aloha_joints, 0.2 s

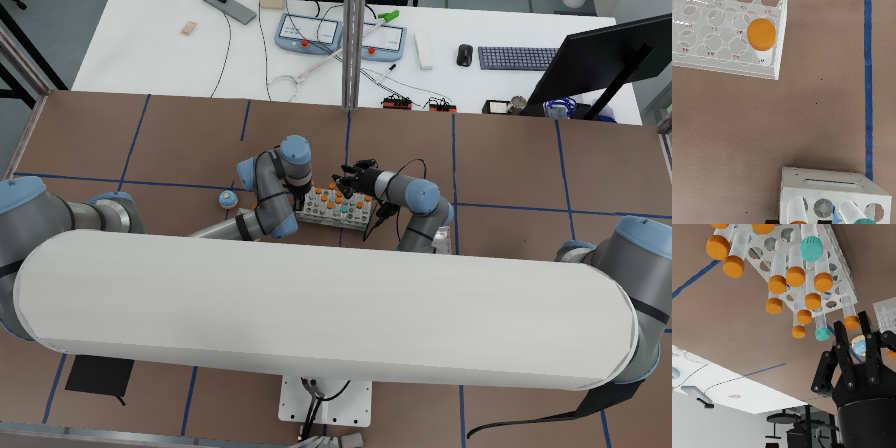R joints 33 -56 103 -40 92 203, 506 1 304, 49 68 -54, -81 58 0, 36. L joints -38 -134 -93 -82 -114 -151, 495 127 130, 3 3 -100, 100 -1 3, 29. Camera -151 -27 1394, 42 3 -91, 7 -100 0
[-0.668, -2.345, -1.622, -1.439, -1.983, -2.641, 0.33, 0.576, -0.982, 1.789, -0.702, 1.611, 3.546, 0.41]

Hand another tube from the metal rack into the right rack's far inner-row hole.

[-0.668, -2.345, -1.622, -1.438, -1.984, -2.641, 0.30, 0.576, -0.982, 1.789, -0.702, 1.611, 3.546, 0.41]
